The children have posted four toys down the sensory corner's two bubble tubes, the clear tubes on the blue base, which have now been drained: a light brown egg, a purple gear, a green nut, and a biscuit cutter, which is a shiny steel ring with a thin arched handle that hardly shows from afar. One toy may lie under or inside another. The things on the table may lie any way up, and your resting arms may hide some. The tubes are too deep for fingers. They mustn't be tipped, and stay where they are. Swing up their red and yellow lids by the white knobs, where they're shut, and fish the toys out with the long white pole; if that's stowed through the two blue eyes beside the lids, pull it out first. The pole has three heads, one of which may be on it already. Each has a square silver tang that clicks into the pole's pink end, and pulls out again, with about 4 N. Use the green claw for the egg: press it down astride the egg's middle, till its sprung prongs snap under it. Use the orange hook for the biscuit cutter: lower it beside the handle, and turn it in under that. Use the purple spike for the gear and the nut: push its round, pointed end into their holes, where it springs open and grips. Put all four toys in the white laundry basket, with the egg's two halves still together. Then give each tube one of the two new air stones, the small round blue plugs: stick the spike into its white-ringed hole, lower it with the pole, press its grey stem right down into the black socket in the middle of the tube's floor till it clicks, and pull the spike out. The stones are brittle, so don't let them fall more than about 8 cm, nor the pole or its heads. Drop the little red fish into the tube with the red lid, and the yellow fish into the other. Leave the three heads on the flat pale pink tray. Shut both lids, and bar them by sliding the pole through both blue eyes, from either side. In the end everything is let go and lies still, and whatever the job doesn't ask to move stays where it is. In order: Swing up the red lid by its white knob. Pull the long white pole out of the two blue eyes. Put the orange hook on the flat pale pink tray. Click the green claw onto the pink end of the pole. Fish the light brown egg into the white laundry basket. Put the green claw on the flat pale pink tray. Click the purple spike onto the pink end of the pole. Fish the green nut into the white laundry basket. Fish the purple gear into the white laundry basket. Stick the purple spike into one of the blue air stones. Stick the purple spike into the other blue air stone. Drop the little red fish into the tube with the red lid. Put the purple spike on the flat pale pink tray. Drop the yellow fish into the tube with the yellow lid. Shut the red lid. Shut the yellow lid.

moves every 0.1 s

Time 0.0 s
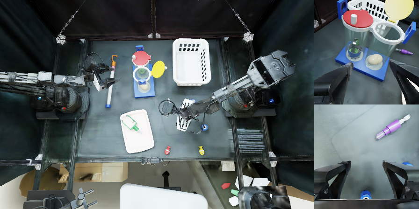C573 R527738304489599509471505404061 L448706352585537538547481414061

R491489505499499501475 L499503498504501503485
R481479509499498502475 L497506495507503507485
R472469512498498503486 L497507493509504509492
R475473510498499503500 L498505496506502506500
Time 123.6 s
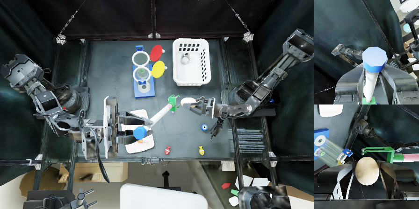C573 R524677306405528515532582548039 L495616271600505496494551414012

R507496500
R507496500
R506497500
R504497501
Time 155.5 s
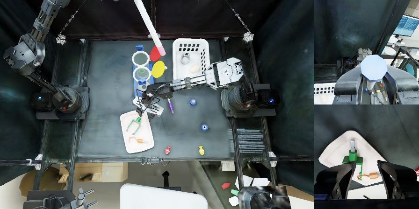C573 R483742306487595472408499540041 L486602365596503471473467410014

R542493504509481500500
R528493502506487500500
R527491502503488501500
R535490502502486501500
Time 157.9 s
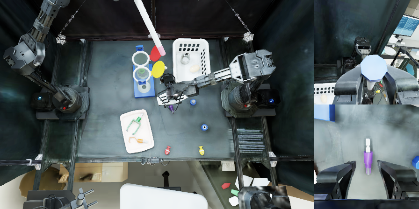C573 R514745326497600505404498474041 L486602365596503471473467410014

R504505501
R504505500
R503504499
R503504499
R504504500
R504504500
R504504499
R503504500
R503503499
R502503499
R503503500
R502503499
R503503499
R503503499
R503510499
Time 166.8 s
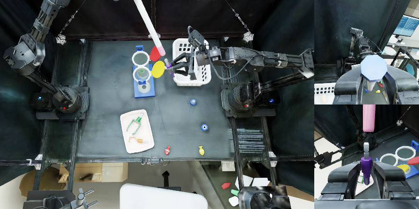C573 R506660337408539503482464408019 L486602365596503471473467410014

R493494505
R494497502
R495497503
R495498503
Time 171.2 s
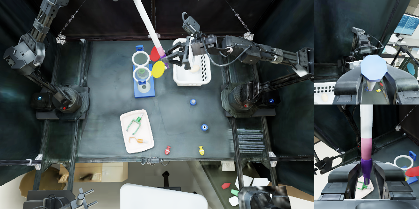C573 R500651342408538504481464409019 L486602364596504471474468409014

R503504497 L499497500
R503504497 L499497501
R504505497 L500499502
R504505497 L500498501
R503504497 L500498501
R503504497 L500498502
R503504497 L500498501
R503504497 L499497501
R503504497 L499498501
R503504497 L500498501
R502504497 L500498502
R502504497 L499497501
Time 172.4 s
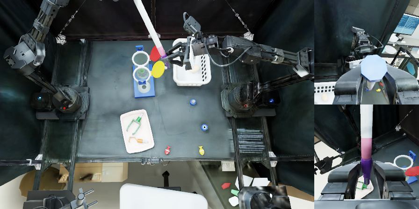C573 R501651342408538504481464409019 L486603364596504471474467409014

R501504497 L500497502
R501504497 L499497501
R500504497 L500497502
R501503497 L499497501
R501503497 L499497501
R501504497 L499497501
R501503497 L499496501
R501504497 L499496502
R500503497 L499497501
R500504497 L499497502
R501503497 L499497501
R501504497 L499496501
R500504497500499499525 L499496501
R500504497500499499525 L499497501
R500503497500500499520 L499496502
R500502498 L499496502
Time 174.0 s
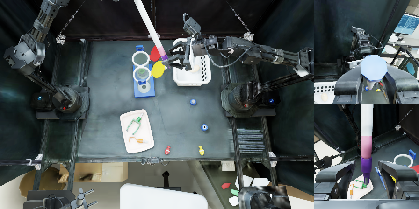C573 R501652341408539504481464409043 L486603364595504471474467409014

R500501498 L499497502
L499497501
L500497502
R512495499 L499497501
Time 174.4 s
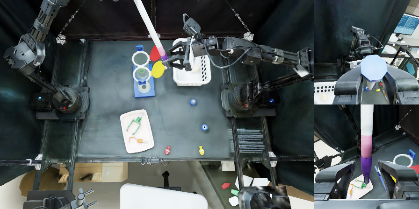C573 R502652341408539504481465408043 L486603364595504471474467409014

R525491499 L499497502
R533487498 L499496501
R534489498 L499497501
R521494500 L499510506503495504490
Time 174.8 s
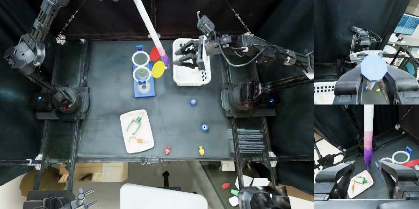C573 R512647340408538503482464408043 L486603364596505471475468409014

R509499501 L498522510507491509490
R502502503 L496528513509488514490
R501502503 L495529512509487515490
R501503503 L495529511510487516490
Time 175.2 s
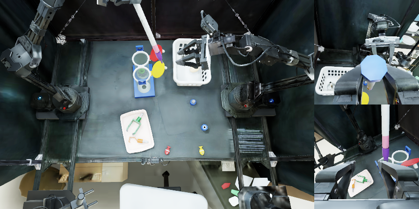C573 R513647340408538503482464408043 L485612369596523487493475404014

R500503503 L495528511510487516490
R500501503 L494528512511486516490
R500502502 L494529512511487516490
R500502503 L494528512510487516490
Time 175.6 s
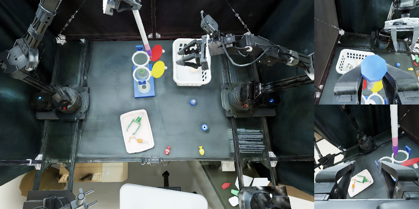C573 R513647340408539503482464408043 L483622373591542506512488402014

R500502503 L493530513510486516490
R500502502 L495535510508490512490
R500502503 L496538507506493508490
R500501502 L498530506503495505490
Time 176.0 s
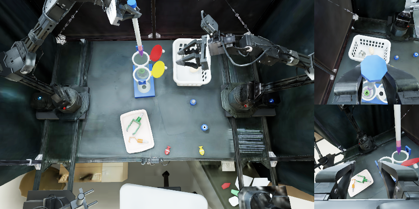C573 R513647340408539503482464408043 L482633376583553518523498403014

R500502502 L499530503502497502490
R500502503 L500535500
R500502503 L500526499
R500502502 L499527500
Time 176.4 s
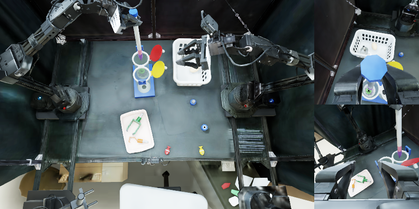C573 R513647340408539503482464408043 L481645377581555521526500403014

R499502502 L498532501
R500502503 L498535502
R500502503 L498535503
R500502503 L497533504
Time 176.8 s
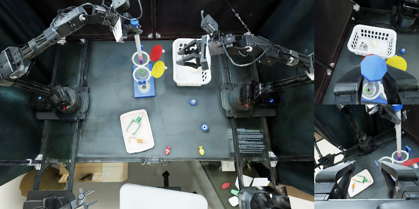C573 R513647340408539503482464408043 L481655376581554520524500403014

R500502503 L497530504
R500502503 L497524504
R500502502 L497516504
R500502502 L498513504
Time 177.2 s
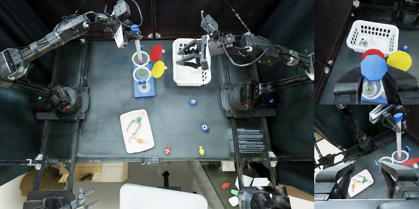C573 R513647340408539503482464408043 L480664377581554520524500403014

R500502503 L498512503
R500502503 L498511503
R500502503 L498508503
R500502503 L499507503
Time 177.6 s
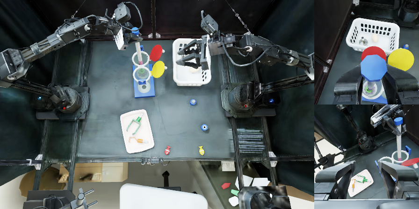C573 R513647340408539503482464408043 L480668377581554520525500403014

R500501503 L499506503
R500502502 L499507503
R500502503 L499507503
R500502503 L498506503
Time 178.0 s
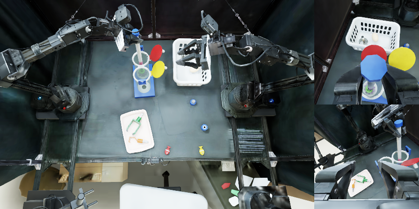C573 R513647340408539503482464408043 L480671377581554520525500403014

R500502503 L498503503
R500502503 L499501502
R500502502 L499500503
R500502502 L499500503
R500502503 L499500503
R500502503 L499500503
R500502502 L499500503
R500503502 L499500503
R500502502 L499500503
R500502502 L499500503
R500502503 L499501502
R499502502 L499501502
R499502502
R499501502
R499502502
R499502502
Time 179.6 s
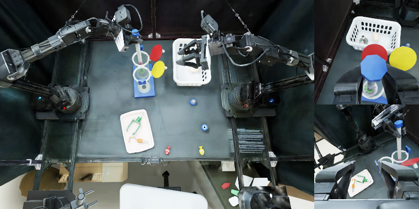C573 R513647340408539503482464409043 L480671377581554521525500403014

R500501502
R500502502
R500502502
R499501502
R499501502
R500502502
R499501502
R499501502
R499501502 L498502501
R499501502 L497505501
R499502502 L497506501
R499501502 L499506500
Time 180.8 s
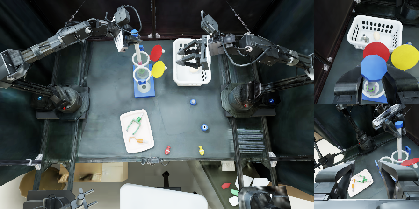C573 R513647340408539503482464409043 L479673378581554521525500403014

R500502502 L500506500
R499501502 L500507499
R499502502 L500507500
R499501502 L500508500
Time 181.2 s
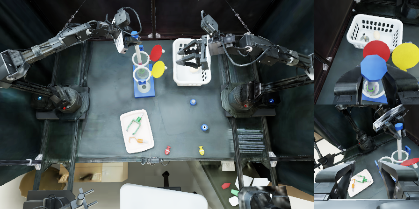C573 R513647340408539503482464409043 L479675378582554522525500403014

R499502502 L501505499
R499502502 L501506499
R499501502 L501505499
R499501502 L500506499
R499501502 L500506499
R499501502 L500505499
R499502502 L501506499
R499501502 L501506499
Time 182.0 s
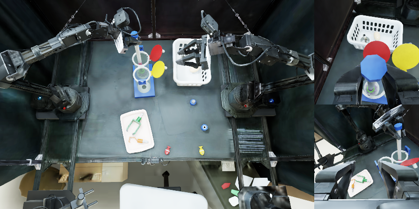C573 R513647340408539504481464409043 L479675378582553522526500403014

R499502501 L501505499
L501506499
R499502500 L501505499
L501506499
L501504499
L501506499
L500501500
L501496499
L501494497
L503492497
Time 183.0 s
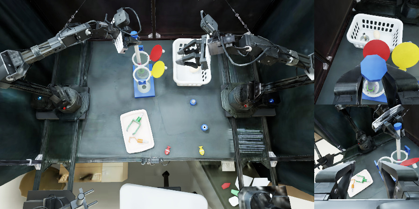C573 R513647340408539504481464409043 L478675378581554522526500403014

L503496497
L504500497
L504500497
L504503497
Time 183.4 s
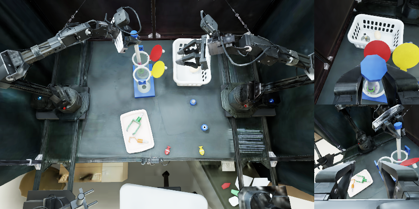C573 R513647340408539504481464409043 L478674378581554522526501404014

L503507496
L503508496
L503506496
L503504496
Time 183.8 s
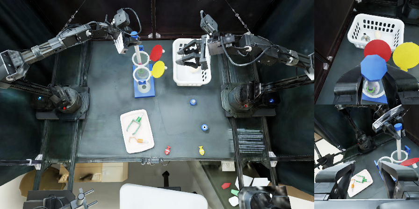C573 R513647340408539504481464409043 L478676378581554523526500404014

L503503497
L503503496
L502502497
L502503496
L502502496
L502503497
L502503497
L502503496
L502502496
L502502496
L502503497
L502503497
L502502497
L502503497
L502507497
L502511496499501502490
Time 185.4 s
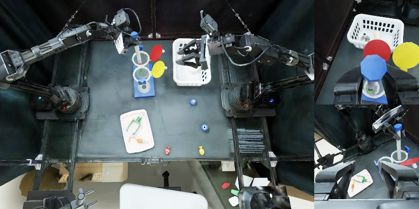C573 R513647340408539504481464409043 L478676378581553522526500404014

L502514496
L501515497
L502512497
L502509497
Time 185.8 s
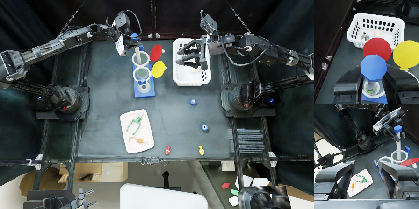C573 R513647340408539504481464409043 L478678378582553522526501403014

L501504497
L502497498499501501490
L502489498
L503483498
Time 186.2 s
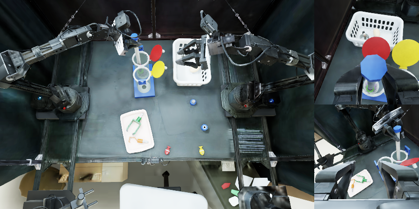C573 R513647340408539504481464409043 L478678377581555521525501403014

L505471498
L507462498
L509454497501500499490
L510451495
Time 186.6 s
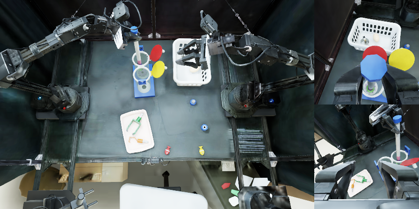C573 R513647340408539504481464409043 L479667377581555522526500404014

L508445496
L505440499
L503437500
L502437499
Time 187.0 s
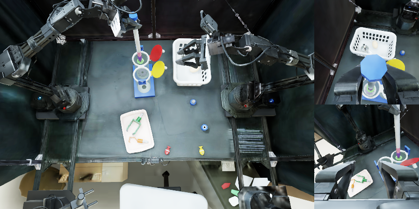C573 R513647340408539504481464409043 L481648377581555522526501403014

L501458499
L501479499
L502493500
L502496500
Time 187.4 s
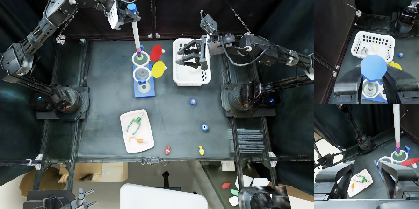C573 R513647340408539504481464409043 L481638377581555522526501403014

L502497499
L501498499
L501498499
hold
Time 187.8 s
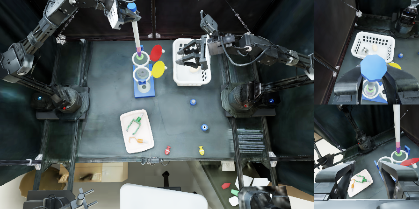C573 R513647340408539504481464409043 L481637377581554522526501403014

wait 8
R501507508500498494510 L500485501500500499490
R502514517501496489510 L500470502500501498490
R502511520500497489505 L500470502499501498490
R503514522499495489500 L502471504495503493490
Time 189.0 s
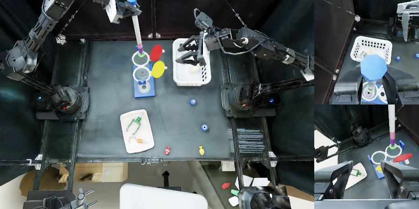C573 R514653346413550501481469407052 L482629376583552520524499403014

R504519523499493487500 L505472507492505489490
R503513518499495491500 L503481507494504491490
R504513518497493494500 L505484506494505491490
R503517520496489495500 L510483505493507489490
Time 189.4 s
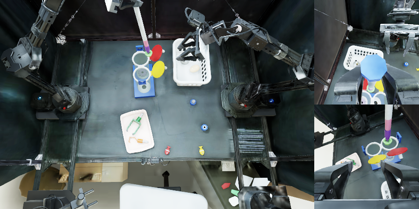C573 R515661353421561493487472405052 L485621378590543510517488402014

R504517523496491496500 L510485507493506490490
R504515520496492499500 L509490508494504491490
R503512514496492501500 L508493506495504492490
R502513512495492501500 L507496505496504493490
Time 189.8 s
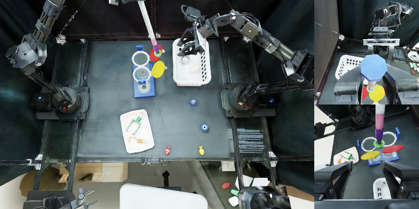C573 R517667361424563484496471404052 L488618380594534502510480403014

R503514511495494500500 L506498506496503494490
R502512507496495500500 L505499505497502495490
R502509504496496501500 L504502504497502496490
R501506501497497501500 L501504503498501498490
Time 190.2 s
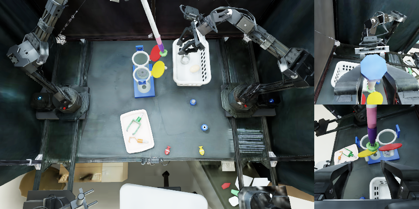C573 R517671364425562478502469405052 L490616380596527499505477403014

R500503499 L503504504497502498490
R500501498 L504504505496502496490
R500500498 L505504505496503495490
R500500497 L504504506495503495490
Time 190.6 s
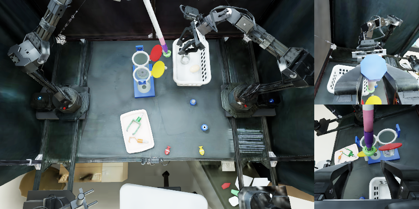C573 R517671364425562477503468405052 L492616381597523495502474403014

R500500498 L505505506495503496490
R500500498 L504504505495502496490
L502504504497501497490
L500503503
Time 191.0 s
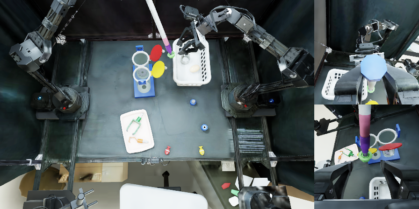C573 R517671364425562477503468405052 L493617382598517492497470405014

R500500498 L499504503
R500500498 L499505503
L498504503
L498503503
L498503502
L498504503
L498503503
L498503501
L498503502
L498503503
L498502501
L498503501
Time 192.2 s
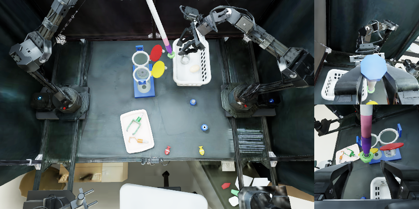C573 R517671364425562476503467406052 L494617382598517492497469405014

L498503502
R492505497 L498503502
R485510494 L498504502
R481513491 L498503502
R482513490 L498503502
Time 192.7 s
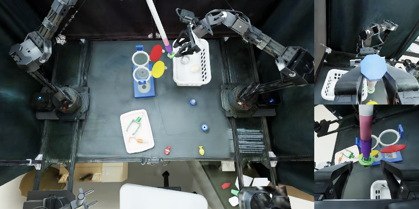C573 R513674362425561476503467406052 L494617382598517492497469405014

R484513493 L498503501
R484513494 L498503501
R490508496501500499460 L498503502
R495504496501500499460 L498503502
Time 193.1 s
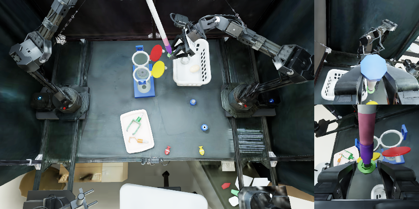C573 R509677361425562476503467406036 L494617382598517492497469405014

R498501498501500499462 L498502501
R499501498500500500467 L498503501
R498500497500499500467 L498503502
R498500497500499500467 L498502501
R501504495 L498502501
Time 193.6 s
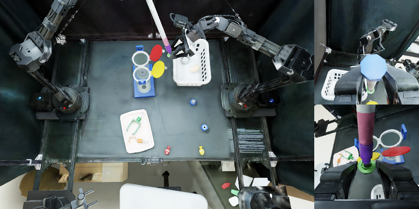C573 R509678361425562477502467406034 L494617382598517492497469405014

R503507492 L497502502
R505511491 L498503502
R505511490 L498502502
R505509492 L498503501
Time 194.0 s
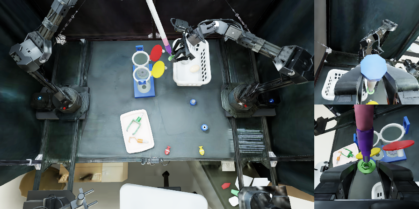C573 R511683360426563476501466406034 L494617382598517492497470405014

R504507491 L498503502
R503505492 L498503501
R503503493 L498503501
R503501494 L499503501
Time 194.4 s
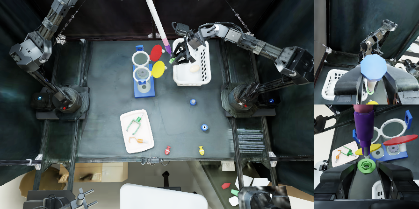C573 R512687358426563476501466406034 L494617382598517492497470405014

R502501494 L498503502
R502501495 L498502501
R502501495 L498503502
R501499495 L498503502
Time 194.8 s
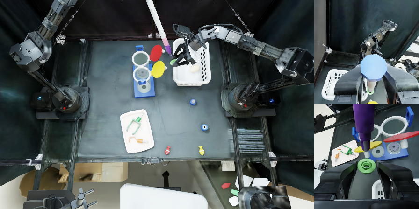C573 R513689358426562476501466406034 L494617382598517492497470405014

R501498496 L498503502
R500497496 L498502501
R500496496 L498503502
R499495496 L498503501
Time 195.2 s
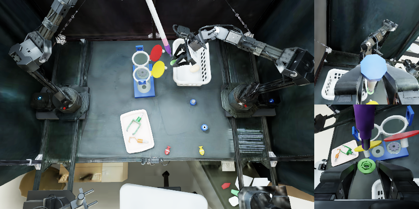C573 R513689358426562476501466406034 L493617383598517492497469405014

R500496497
R500496496 L498499499
R500495496 L499498498
R500496496 L498497498
R500496497 L498497498
R499495496 L498497499
R499495497 L498497498
R500495497 L498497498
R499495496 L498498498
R499495497 L498497499
R500495497 L499498499
R500495497 L498497499
R499495496 L498497498
R500496497 L498497498
R510506502504494495490 L489493492505497506490
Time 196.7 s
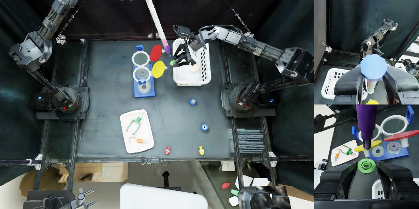C573 R513689358426562476501466406034 L494618383598517492497469405014

R519516507506489489490 L480490487509493512490
R525524513508487485490 L477490482513491514490
R526526517508487484490 L478492479515492514490
R516515511506491490490 L486495486510495508490
